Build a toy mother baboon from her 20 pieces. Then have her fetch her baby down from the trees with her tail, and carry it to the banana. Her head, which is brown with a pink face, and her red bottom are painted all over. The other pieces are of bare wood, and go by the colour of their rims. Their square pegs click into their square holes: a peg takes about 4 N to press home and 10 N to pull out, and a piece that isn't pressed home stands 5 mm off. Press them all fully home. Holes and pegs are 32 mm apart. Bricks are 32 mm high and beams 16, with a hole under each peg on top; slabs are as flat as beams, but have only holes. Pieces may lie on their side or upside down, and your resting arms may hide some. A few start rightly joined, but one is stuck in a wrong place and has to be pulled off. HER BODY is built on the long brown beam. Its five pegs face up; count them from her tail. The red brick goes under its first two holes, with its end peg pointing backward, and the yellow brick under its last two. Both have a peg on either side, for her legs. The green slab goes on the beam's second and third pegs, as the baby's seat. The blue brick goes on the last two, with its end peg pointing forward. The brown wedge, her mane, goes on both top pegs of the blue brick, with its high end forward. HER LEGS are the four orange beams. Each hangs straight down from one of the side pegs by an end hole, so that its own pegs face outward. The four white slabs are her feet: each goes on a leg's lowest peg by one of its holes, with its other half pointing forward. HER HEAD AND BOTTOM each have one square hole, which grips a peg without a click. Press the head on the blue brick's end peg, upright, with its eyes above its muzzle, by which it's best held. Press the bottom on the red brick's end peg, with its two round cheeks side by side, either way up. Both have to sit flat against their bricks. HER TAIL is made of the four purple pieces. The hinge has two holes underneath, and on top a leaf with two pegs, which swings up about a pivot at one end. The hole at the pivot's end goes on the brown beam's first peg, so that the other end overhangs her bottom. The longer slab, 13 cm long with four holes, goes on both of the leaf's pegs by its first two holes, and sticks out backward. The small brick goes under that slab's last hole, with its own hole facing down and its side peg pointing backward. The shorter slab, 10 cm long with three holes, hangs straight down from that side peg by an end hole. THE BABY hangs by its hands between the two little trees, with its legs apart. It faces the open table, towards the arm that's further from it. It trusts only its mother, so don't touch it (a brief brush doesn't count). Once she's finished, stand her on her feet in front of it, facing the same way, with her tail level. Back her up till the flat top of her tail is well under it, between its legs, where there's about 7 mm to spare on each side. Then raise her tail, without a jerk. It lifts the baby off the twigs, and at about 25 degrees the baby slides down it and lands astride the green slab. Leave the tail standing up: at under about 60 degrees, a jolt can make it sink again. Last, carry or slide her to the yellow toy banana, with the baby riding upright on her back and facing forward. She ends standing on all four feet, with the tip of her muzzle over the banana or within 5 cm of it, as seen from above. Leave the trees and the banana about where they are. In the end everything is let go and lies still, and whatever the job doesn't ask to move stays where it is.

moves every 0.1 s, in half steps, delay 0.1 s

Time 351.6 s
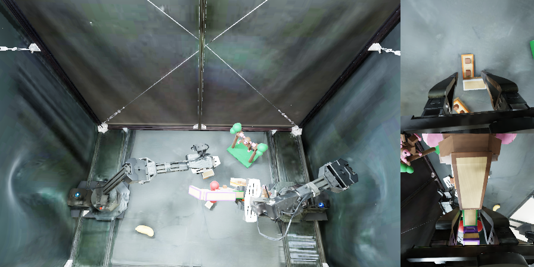C563 R536735303470588537488535407031 L506806351495596528594495533051

L495550505
L493546504498500506500
L491540504498500506500
L491534504498500506500
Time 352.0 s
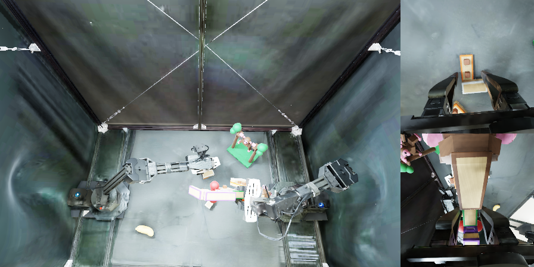C563 R536735303470588537488535407031 L507809351496596528594494532051

L491530504498500506500
L491528504498498506500
L491528504498498506500
L491528504498498506500
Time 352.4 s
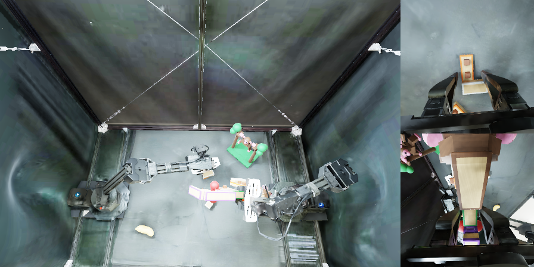C563 R536735303470588537488535407031 L506810351496596528594495532051

L493522504
L495512503
L498506501
L498504501
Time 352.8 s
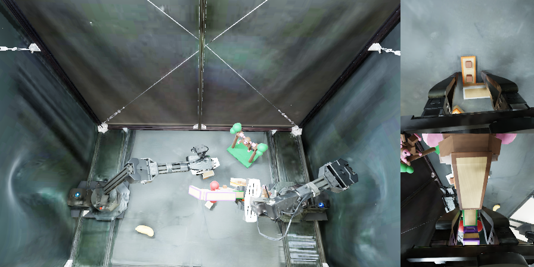C563 R536735303470588537488535407031 L505813351494596528594497533051

hold
hold
hold
hold
L502500501500500500460
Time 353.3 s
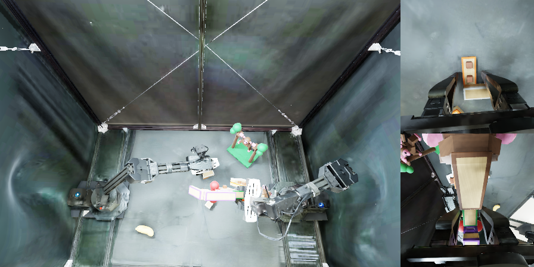C563 R536735303470588537488535407031 L505813351494596528594497533044

L500500500500500500460
L500500500500500500462
L502498501500500500470
L502498501500500500470
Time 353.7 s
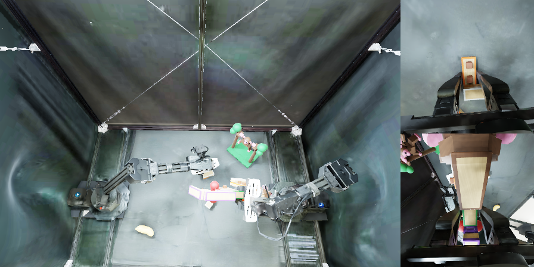C563 R536735303470588537488535407031 L505813351493596528594497533030

L502498501500500500470
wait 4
L502494501
L502488501
L501472502
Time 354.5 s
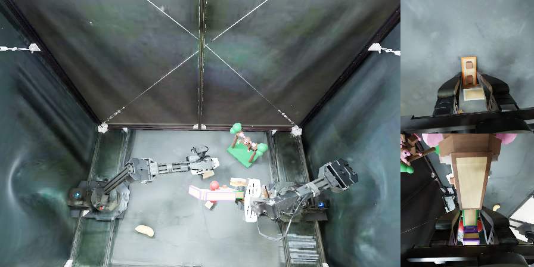C563 R536735303470588537488535407031 L505813351493596528594497533030

L504456507503502497490
L507436531509508490490
L511418554515514481490
L511400592528522472490
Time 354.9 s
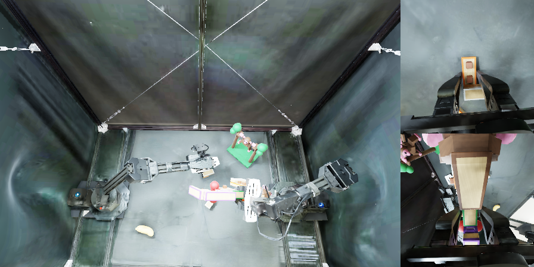C563 R536735303470588537488535407031 L506805357499594533596491528030

L507398617535528468490
R497504503496504501490 L499392630544536466490
R496508507491510502490 L494386633550542466490
R492516516483522504490 L488376619556550467490
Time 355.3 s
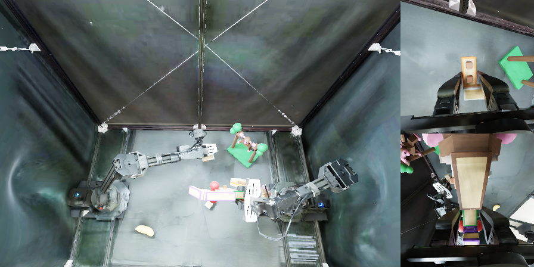C563 R536735303470588536487533407031 L507792378522583550596471506030

R487520526474532506490 L484370603559556470490
R483526535467540508490 L477366574562560475490
R479528540462546511490 L470366552565564480490
R479528542460550510490 L462376517564568486490
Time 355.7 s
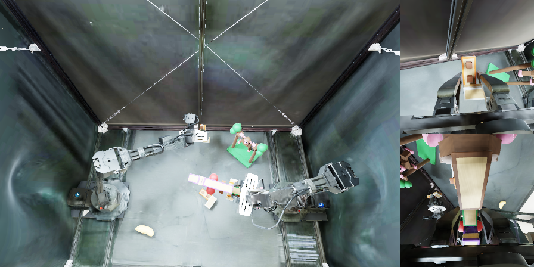C563 R534739308472592526465515408031 L504771394553557563585463462030

R481528543460550510490 L457384491563568487490
R481526543462552513490 L451404456560570491490
R479522540461552515490 L448418431559572495490
R481520543461552515490 L441440400556574498490
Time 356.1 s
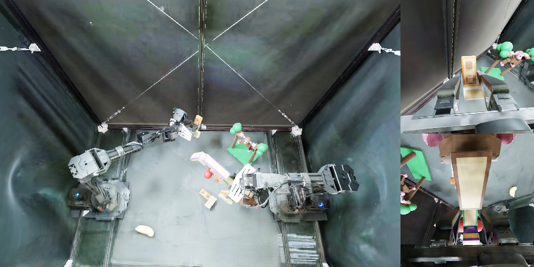C563 R530742316470595514438492422031 L496754391580532550557482420030

R484518545461552515490 L436460380552574499490
R483516549461552515490 L452484368542570498490
R483512549462552517490 L467504363533566500490
R484508554462554519490 L507524376518558503490
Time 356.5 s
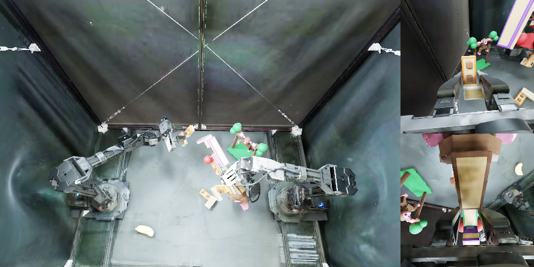C563 R527744327463593503418468453031 L487749368596521516514510401030

R486506554462554519490 L537532390508550502490
R486506554464552520490 L563542415499536504490
R486508554464550520490 L580550430495528505490
R478522544469542517490 L571538458496516501490
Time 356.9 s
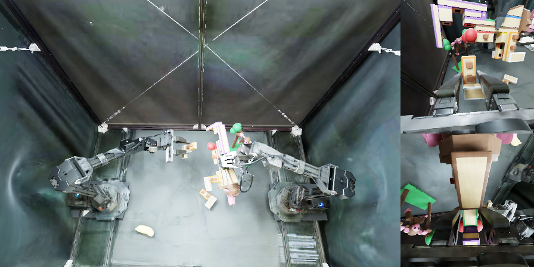C563 R525744336454589500413454483031 L495755355597524497494512401030

R472536536474534514490 L557528480496508499490
R464552518481522510490 L537518491
R464562503486514507490 L524510496
R470554494489508503490 L514504495
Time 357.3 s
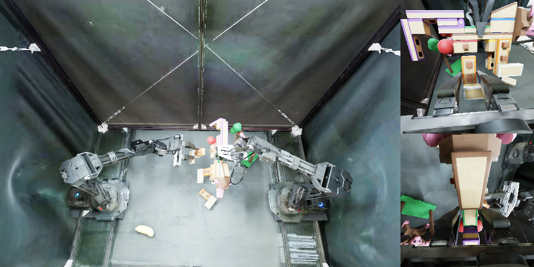C563 R519753342449586499414449500031 L502759353597524494491511401030

R478542488491504502490 L510502494
R485524486491502502490 L508502494
R491512485493502502490 L508500494
R495504486493502502490 L508500494
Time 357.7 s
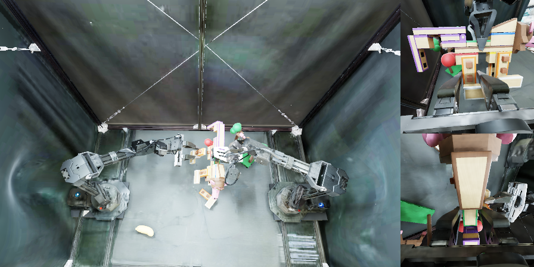C563 R517756342449586499414449501031 L502759353597524494491511401030

R495502486493502504490 L506500493
R497502487493502502490 L503500497
R497502489493502502490
R498500491
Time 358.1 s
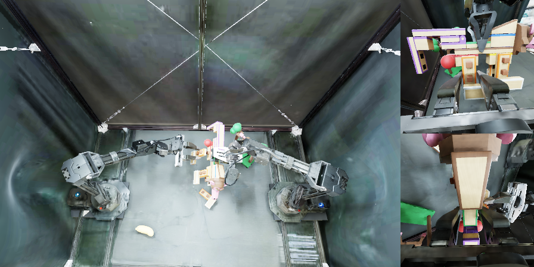C563 R517757341449586497414449502031 L503759352597524493491510401030

R498502493
R499500496
hold
hold
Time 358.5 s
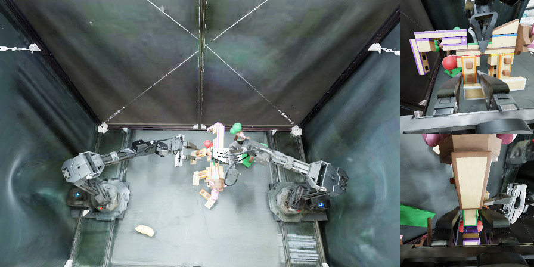C563 R517757340448586496414448503031 L503759352597524493491510401030

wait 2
L502502499
L505506497
L507508498
L506508500
L506506502
